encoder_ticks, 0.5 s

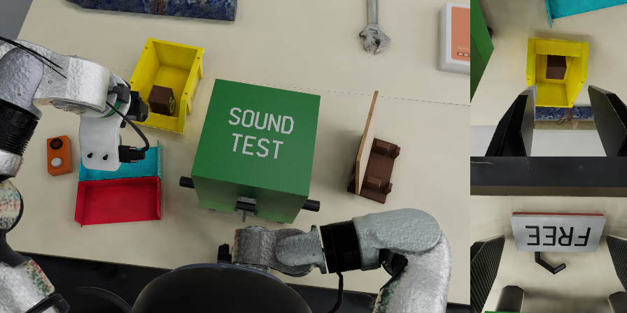R joints -82 -37 91 -29 -26 14 77, 179 -24 16, 6 -1 -100, 1 100 -1, 79. L joints -114 65 -84 35 21 -75 -58, 348 190 192, 34 0 -94, 1 100 1, 39. Camera 81 -3 683, 40 4 -92, 11 -99 0
1114,1625,3084,1714,1751,2210,2926,79,747,2782,1088,2446,2291,1195,1389,39

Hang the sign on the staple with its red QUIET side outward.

1117,1630,3082,1721,1758,2206,2925,80,747,2782,1088,2446,2291,1195,1389,40
